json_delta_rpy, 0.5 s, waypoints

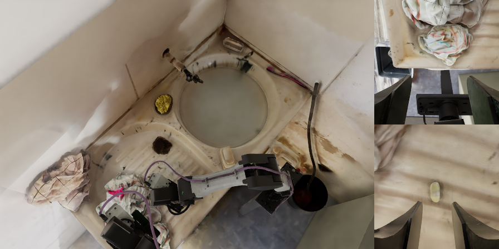R 257 87 19, 28 13 -95, 25 -97 -5, 34. L 241 262 215, 40 1 -92, 0 -100 -1, 66. Camera 122 173 1214, 25 -27 -93, -73 -68 0

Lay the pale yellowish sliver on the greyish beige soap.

{"right": {"position": {"x": -3.7, "y": 2.9, "z": -31.9}, "rotation": {"roll": -3.1, "pitch": 2.6, "yaw": 0.4}, "grip": 0.38}, "left": {"position": {"x": 0.0, "y": -0.1, "z": 0.0}, "rotation": {"roll": 0.0, "pitch": 0.1, "yaw": 0.0}}}
